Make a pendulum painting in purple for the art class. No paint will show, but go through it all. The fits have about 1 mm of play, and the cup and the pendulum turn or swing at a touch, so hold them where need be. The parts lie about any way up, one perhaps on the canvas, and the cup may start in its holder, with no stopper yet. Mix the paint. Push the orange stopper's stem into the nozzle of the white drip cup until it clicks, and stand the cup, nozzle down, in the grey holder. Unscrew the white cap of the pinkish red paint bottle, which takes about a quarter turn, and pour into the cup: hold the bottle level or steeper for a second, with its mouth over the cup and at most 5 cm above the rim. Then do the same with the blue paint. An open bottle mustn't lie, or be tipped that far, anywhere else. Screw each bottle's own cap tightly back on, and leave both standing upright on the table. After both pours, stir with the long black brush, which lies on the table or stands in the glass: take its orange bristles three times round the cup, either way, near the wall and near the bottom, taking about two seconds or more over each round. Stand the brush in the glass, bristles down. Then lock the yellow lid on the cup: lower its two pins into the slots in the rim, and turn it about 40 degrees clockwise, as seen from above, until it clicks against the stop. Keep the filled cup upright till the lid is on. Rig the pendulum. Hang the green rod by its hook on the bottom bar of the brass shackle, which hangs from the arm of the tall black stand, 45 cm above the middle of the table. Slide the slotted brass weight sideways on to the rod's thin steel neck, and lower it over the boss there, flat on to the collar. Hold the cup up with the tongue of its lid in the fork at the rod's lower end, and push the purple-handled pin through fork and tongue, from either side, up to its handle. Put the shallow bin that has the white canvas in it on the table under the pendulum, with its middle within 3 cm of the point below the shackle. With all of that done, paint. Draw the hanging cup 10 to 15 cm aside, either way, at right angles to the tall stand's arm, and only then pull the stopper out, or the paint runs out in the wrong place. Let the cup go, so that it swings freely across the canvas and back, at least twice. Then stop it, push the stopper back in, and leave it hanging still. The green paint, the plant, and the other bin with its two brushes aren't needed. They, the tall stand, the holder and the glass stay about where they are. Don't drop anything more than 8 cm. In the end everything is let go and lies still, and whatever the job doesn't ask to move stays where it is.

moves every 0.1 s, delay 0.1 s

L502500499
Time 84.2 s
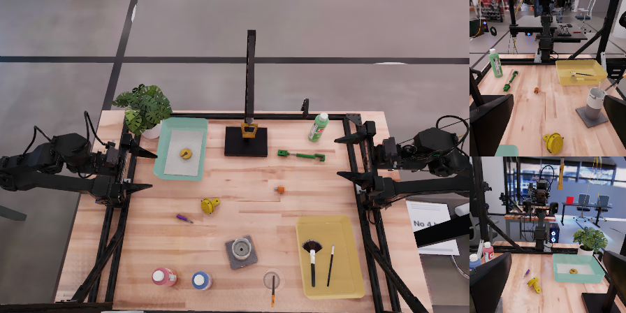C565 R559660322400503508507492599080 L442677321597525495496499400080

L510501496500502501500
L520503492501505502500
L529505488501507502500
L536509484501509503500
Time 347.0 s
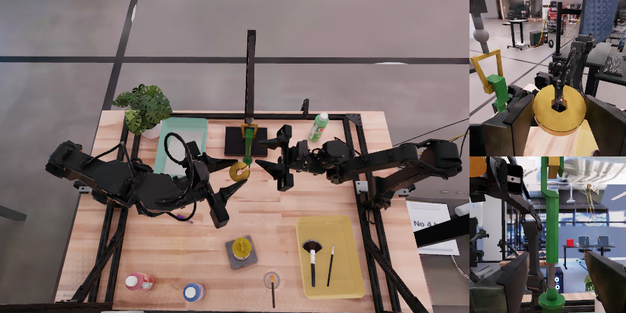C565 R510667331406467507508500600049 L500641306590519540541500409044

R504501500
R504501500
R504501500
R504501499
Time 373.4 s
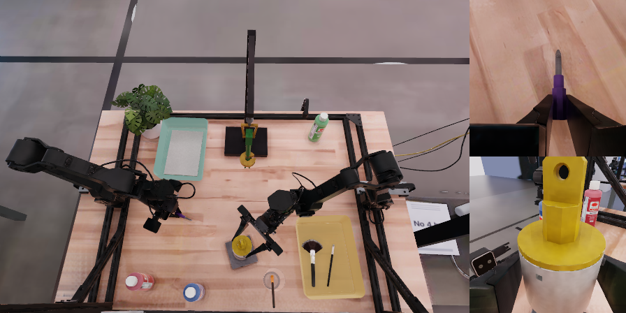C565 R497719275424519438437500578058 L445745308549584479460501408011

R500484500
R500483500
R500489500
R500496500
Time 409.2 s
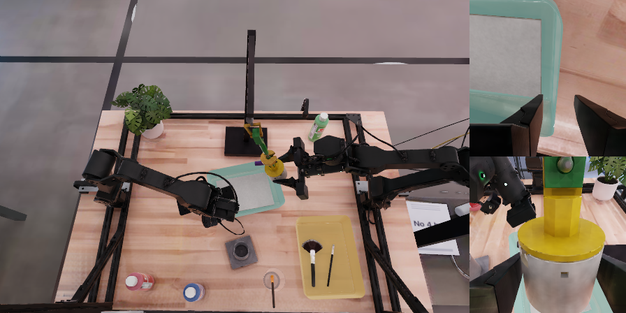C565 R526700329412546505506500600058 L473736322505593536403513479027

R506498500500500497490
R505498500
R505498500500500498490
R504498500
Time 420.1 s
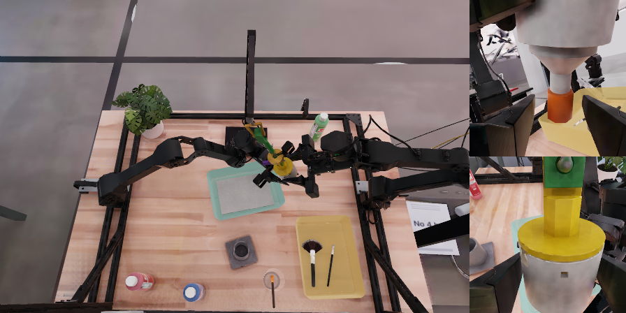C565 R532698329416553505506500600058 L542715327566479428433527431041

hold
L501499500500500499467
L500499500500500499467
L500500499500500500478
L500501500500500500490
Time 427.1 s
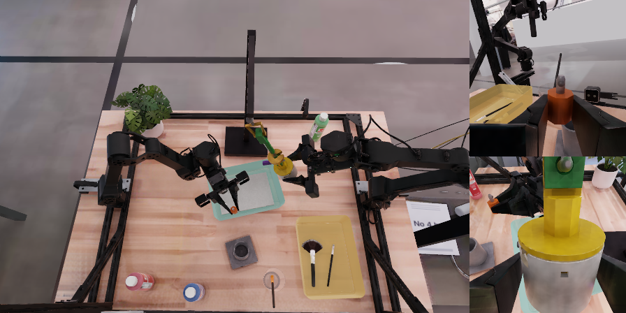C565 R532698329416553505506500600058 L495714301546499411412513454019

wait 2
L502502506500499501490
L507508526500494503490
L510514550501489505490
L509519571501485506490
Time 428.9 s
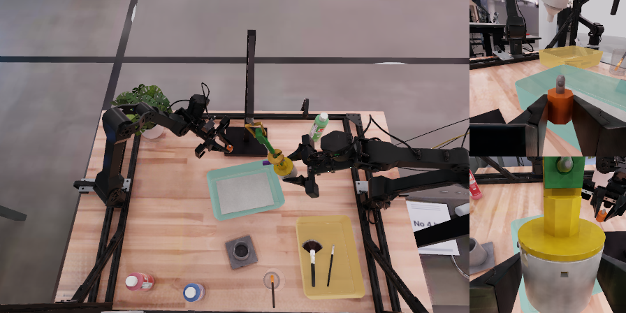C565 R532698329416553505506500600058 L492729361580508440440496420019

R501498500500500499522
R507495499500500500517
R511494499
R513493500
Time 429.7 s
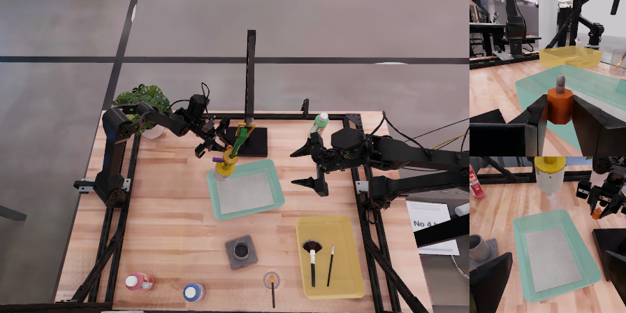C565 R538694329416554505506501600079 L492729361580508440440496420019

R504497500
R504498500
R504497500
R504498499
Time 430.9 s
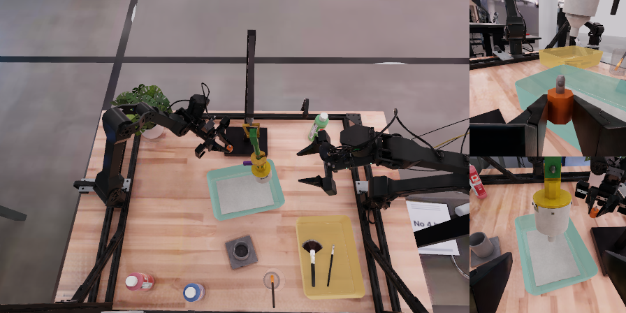C565 R542691328416554505506501600079 L492729361580508440440496420019

hold
hold
hold
hold
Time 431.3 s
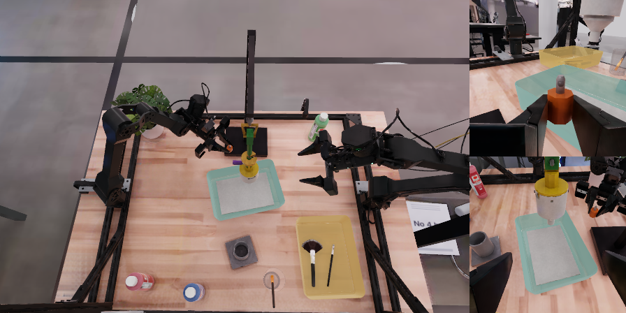C565 R543691328416554505506501600079 L492729361580508440440496420019

hold
hold
hold
hold
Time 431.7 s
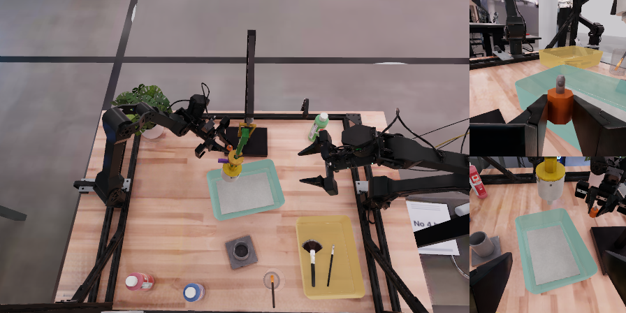C565 R543691328416554505506501600079 L492729361580508440440496420019

hold
hold
hold
hold
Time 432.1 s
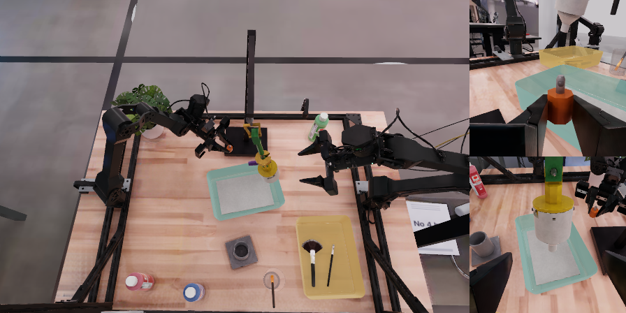C565 R543691328416554505506501600079 L492729361580508440440496420019

hold
hold
hold
hold
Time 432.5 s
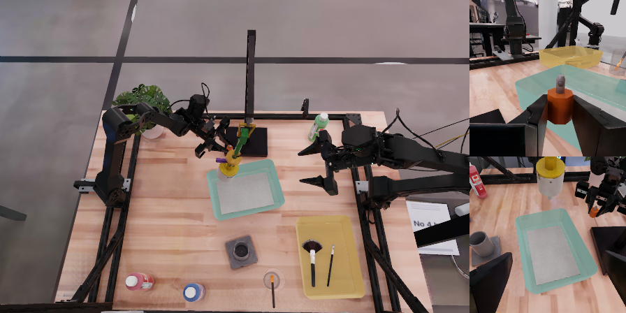C565 R543691328416554505506501600079 L492729361580508440440496420020

R494501501501500502500
R488504501501500505500
R486506500500500506500
R486506500500500506500
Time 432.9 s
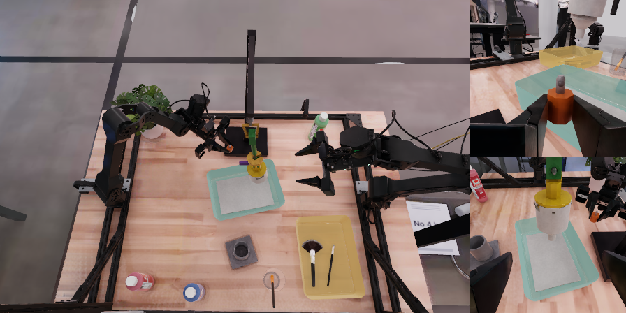C565 R539692328413549505506500600079 L492729361580508440440496420020

R486506500500500506500
R486506501500500506500
R490504500500500504500
R490504501500500504500
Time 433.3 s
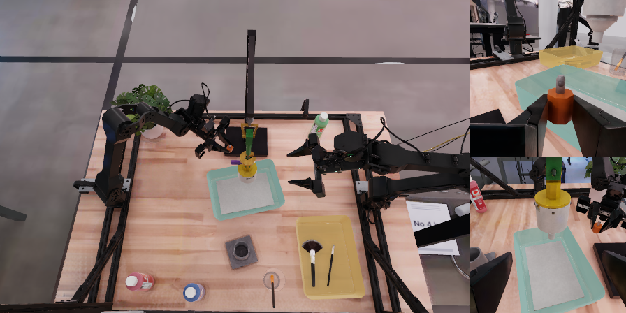C565 R534694329409542505506500600079 L492729361580508440440496420020

R488505500500500505500
R486506500500500506500
R487506500500500506500
R487506500500500506500
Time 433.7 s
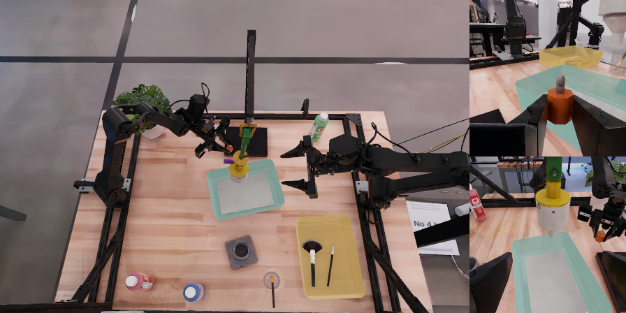C565 R529696329406535505506500600079 L492729361580508440440496420020

R488505500500500505500
R490505500500500504500
R491505500500500504500
R491504500500500504500
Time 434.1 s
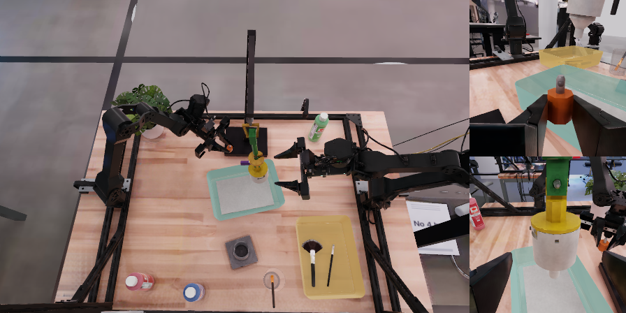C565 R524698329404528506506500600079 L492729361580508440440496420020

R492504500500500503500
R493504500500500503500
R494504500
R495503500500500502500
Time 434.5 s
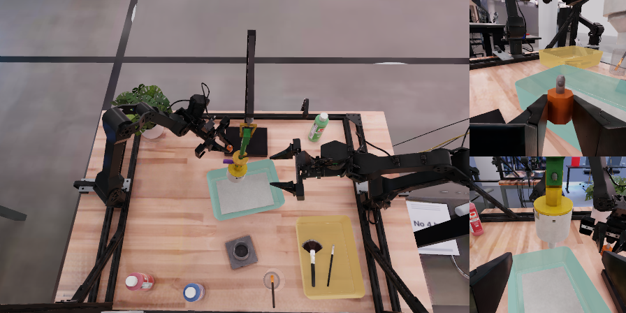C565 R521698329403524506506500600079 L492729361580508440440497420020

R495503500500500502500
R496503500
R496503500500500502500
R496502500
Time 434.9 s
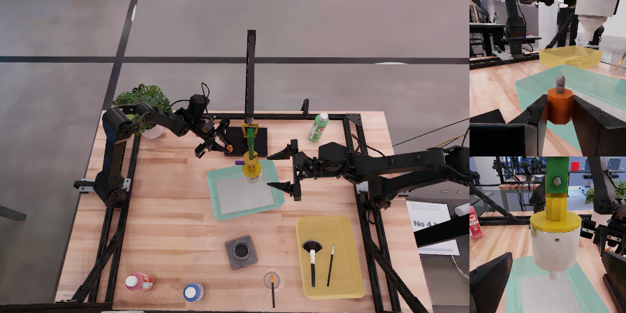C565 R520699329402521506506500600079 L492729361580508440440497420020

R496502500500500502500
R496502500
R496503500500500502500
R496503500
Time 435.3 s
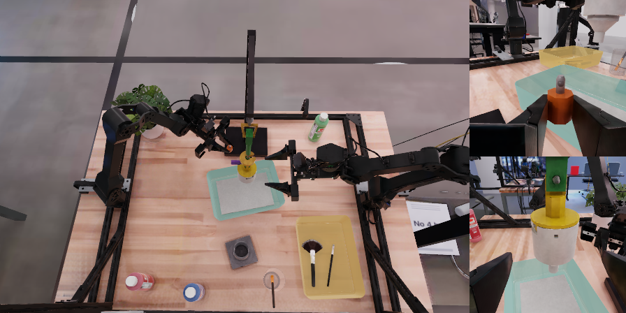C565 R518700330402519506506500600079 L492729361580508440440497420020

R496503499500499502500
R496502500
R496502500500500502500
R497501501
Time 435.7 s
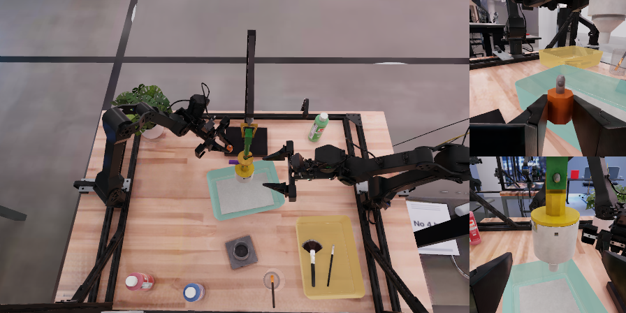C565 R516701330401516506506500600079 L492729361580508440440497420020

R500501500
hold
hold
hold
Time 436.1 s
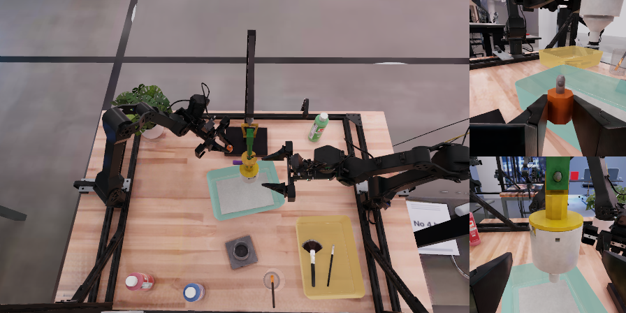C565 R516701330401515506506500600079 L492729361580508440440497420020

hold
hold
hold
hold
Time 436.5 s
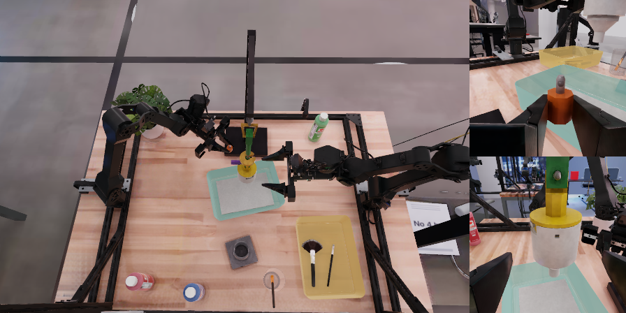C565 R516701330401516506506500600079 L492729361580508440440497420020

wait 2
R494500499
R488501500
R490500500
R493500501
R493501500
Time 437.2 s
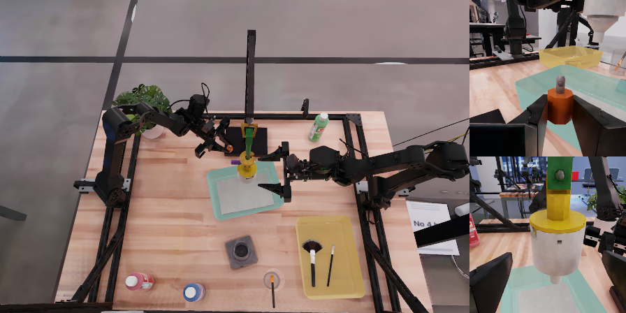C565 R513701330401516506506500600079 L492729361580508440440497420020

R492502501
R491501500
R491500500
R492500500
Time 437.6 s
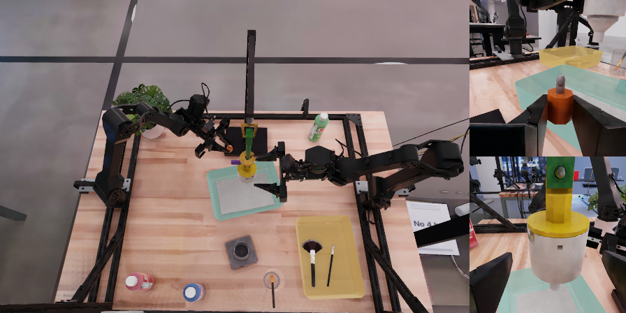C565 R509702330401516506506500600079 L492729361580508440440497420020

R495500500
R495500500
R494500501
R494500500
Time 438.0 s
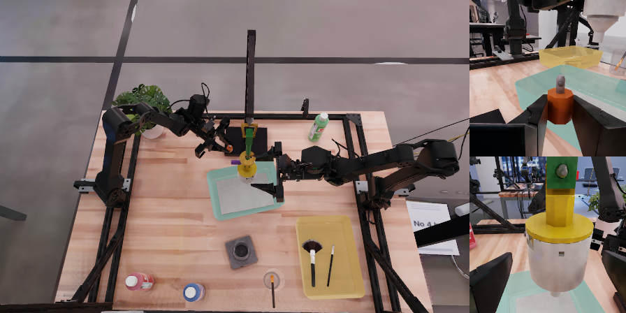C565 R507702330401516506506500600079 L492729361580508440440497420020

R494501500
R495500500
R495501500
R495501500
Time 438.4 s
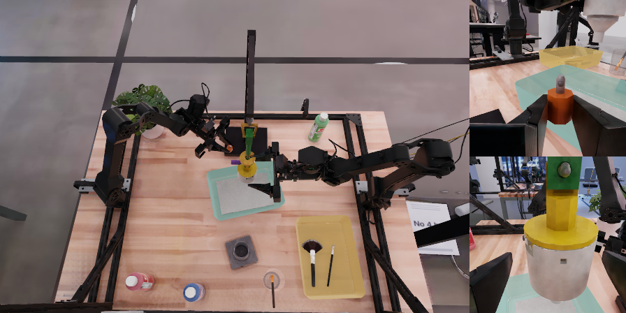C565 R505702330401516506506500600079 L492729361580508440440497420020

R495501500
R495500500
R496501501
R496500500
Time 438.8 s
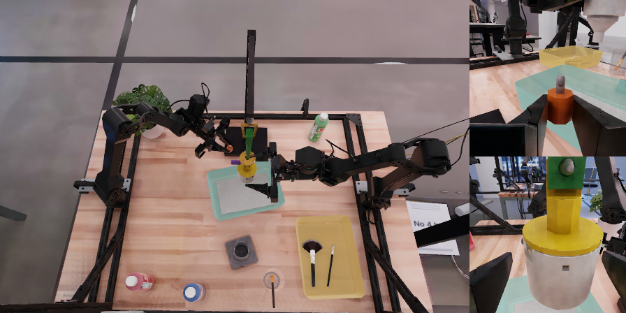C565 R504703330401516506506500600079 L492729361580508440440497420020

R495500500
R495501500
R495501500
R497501500500500500466
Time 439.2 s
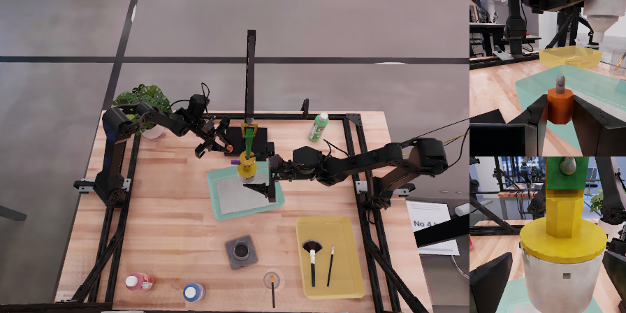C565 R502703330401516506506500600079 L492729361580508440440497420020

R499501500500500500466
R500500501500500500477
R500500500500500500488
R499500499500500500488
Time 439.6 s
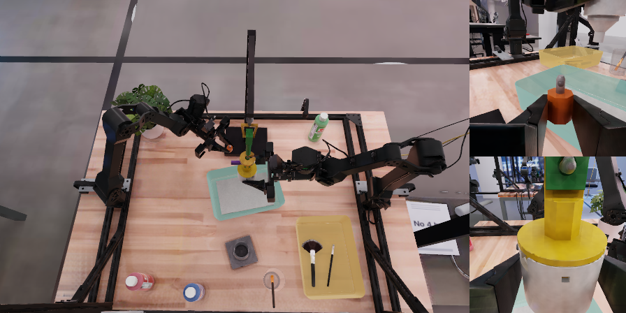C565 R501703330401516506506500600058 L492729361580508440440497420020

R499501500500500500488
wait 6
L501500499
L505502496
L509504490
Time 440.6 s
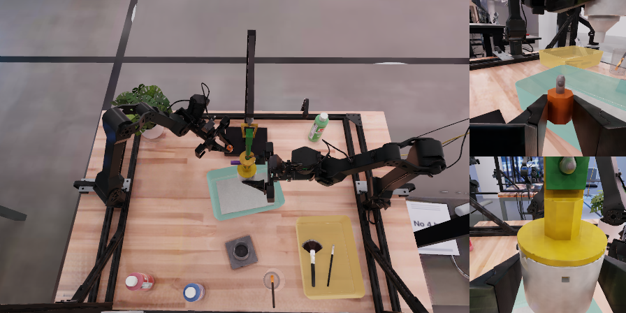C565 R501703330401515506506500600058 L493729361580508440440497420020

L512506485501500500490
L515507481
L516506478
L517504474500500499490
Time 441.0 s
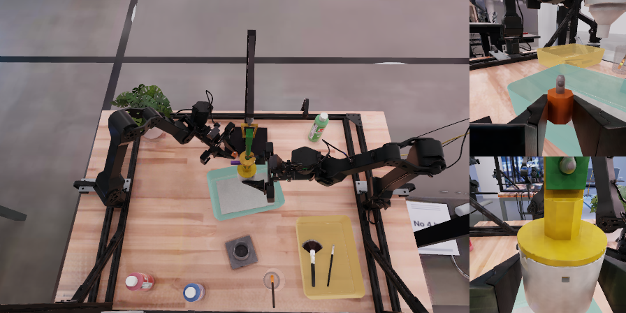C565 R501703330401515506506500600058 L498732354579509440440498420020

L516503471499499498490
L515500470498499497490
L512498469496500496490
L509496469496500496490
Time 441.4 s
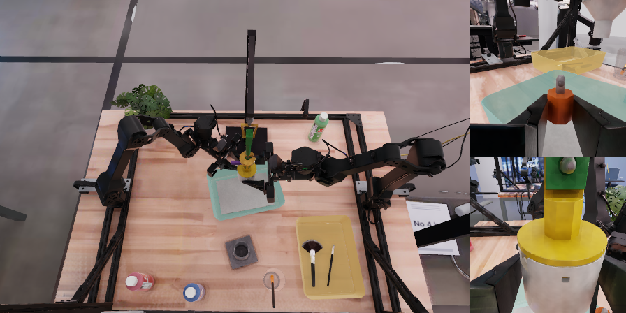C565 R501703330401515506506500600058 L504732342580505440440499420020

L506495471495500496490
L504494473495500496490
L502494477495501496490
L501495483497501497490
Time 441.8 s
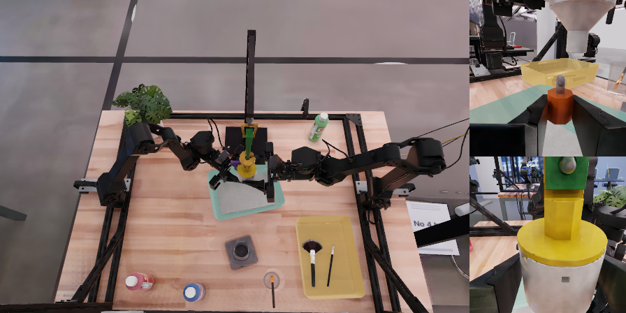C565 R501703330401515506506500600058 L506730331580497440440497420020

L500497490
L500499496
hold
hold
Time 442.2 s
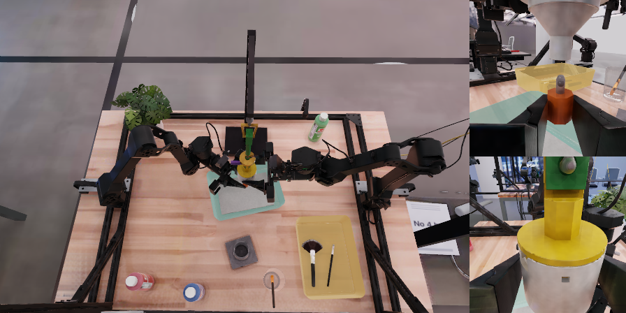C565 R501703330401515506506500600058 L506729328579495440439497421020

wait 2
L500495500
L500490500501500499490
L500491500
L500494500
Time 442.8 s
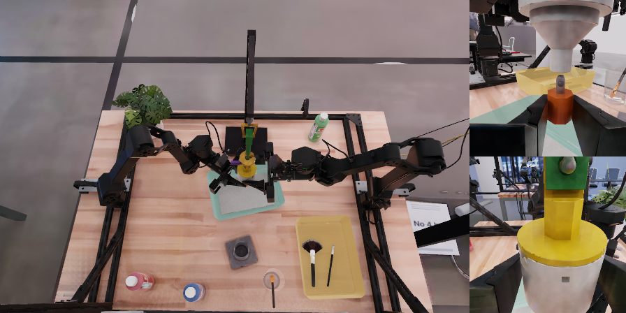C565 R501703330401515506506500600058 L506726328579495439439498421020

L499495500
L500495500
L499494500
L500493500
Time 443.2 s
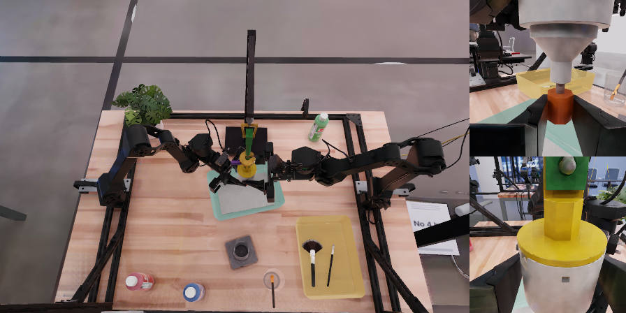C565 R501703330401515506506500600058 L506724328579495440439497421020

L500492500
L499492500
L499496500
L500498500
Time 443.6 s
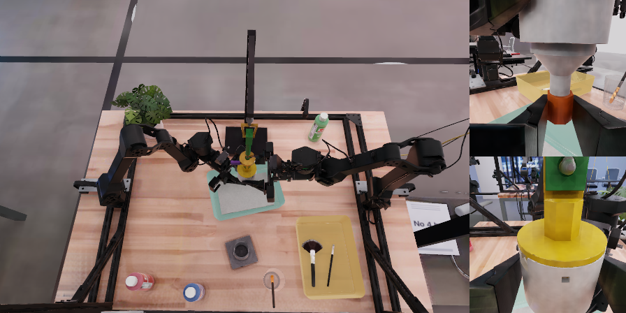C565 R501703330401515506506500600058 L506722328580496440439497420020

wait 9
L500500500
L500502500
L500502500500500500527
L500501500500500500527
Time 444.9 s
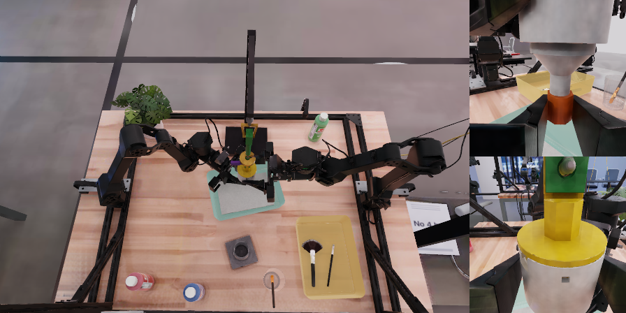C565 R501703330401515506506500600058 L506722328580495440439498420025

L500500500500500500521
L500502500
L500502500
L499502500
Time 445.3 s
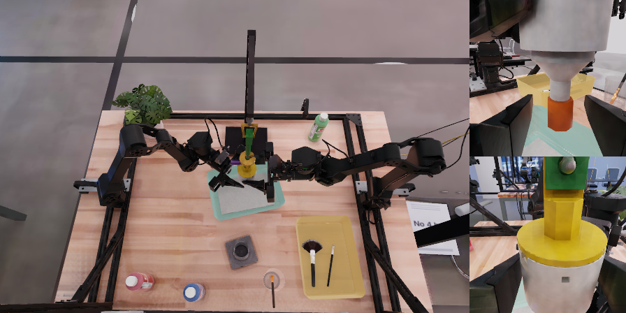C565 R501703330401515506506500600058 L506722328579495440439499420046

L499502500
L495502503
L491501506
L488502508
L488501508
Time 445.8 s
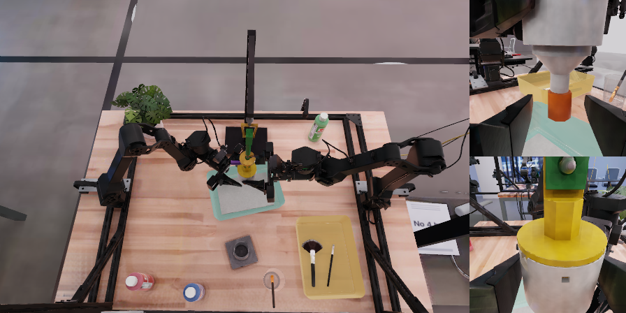C565 R501703330401515506506500600058 L503722331580495440440498420046

L489502507
L490501507
L492500506
L493500505
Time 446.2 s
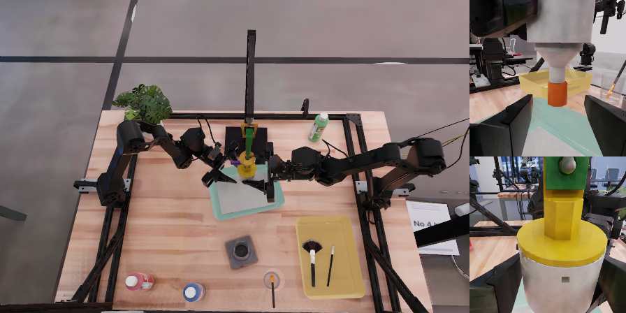C565 R501703330401515506506500600058 L500722334580495440440499420046

L493501504
L493501504
L494500504
L494501504
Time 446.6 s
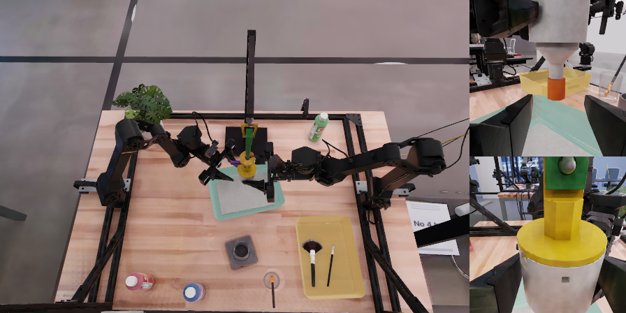C565 R501703330401515506506500600058 L497722335580495440440499420046

L495501504
L496500503
L496500502
L496501502
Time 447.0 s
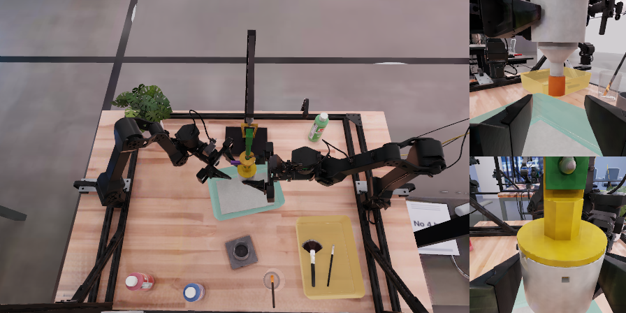C565 R501703330401515506506500600058 L496723336580495440440498420046

L496501503
L496501502
L496501502
L496501502
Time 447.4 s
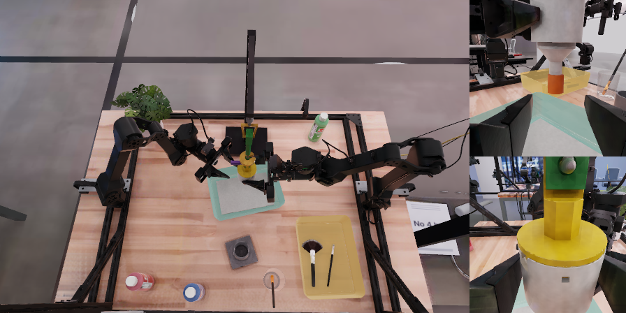C565 R501703330401515506506500600058 L494723337580494440440499420046

L496501502
L496500502
L496500502
L496500502
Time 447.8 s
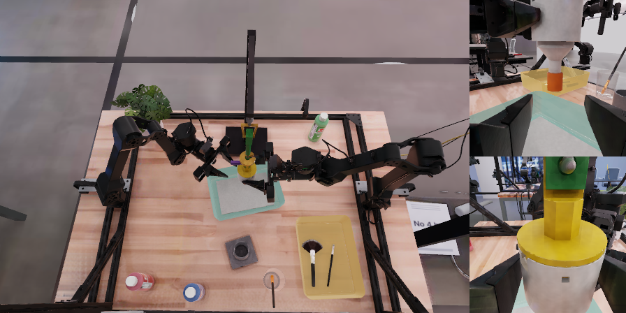C565 R501703330401515506506500600058 L493723338580495440440498420046

L497501502
hold
hold
hold
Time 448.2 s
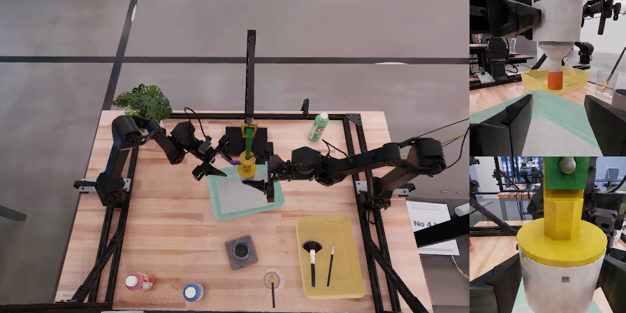C565 R501703330401515506506500600058 L492723339580495440440498420046

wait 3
R500500500500500500522
R500500500500500500522
R500500500500500500517
hold
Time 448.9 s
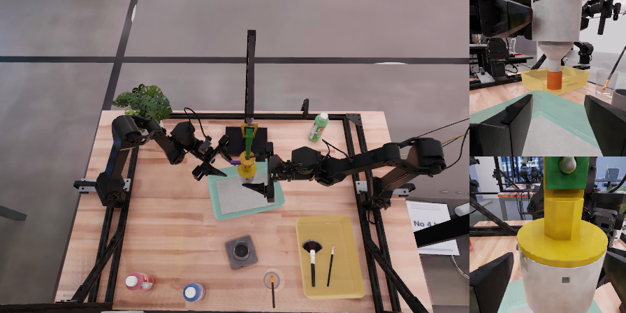C565 R501703330401516506506500600078 L492723339580495440440498420046

hold
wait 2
R506499500
R512498499
R515498499
